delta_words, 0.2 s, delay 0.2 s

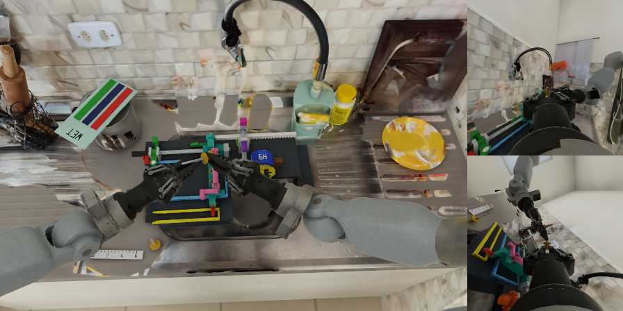R -57 728 394, -87 -10 48, 28 -90 33, 11. L -83 717 380, 83 -10 55, 54 -13 -83, 13. Camera 952, 0 88 48, 100 0 0

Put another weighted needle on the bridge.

R right 0 tipaway 0 close 11 L left 11 down 2 near 6 tipaway 0 open 1
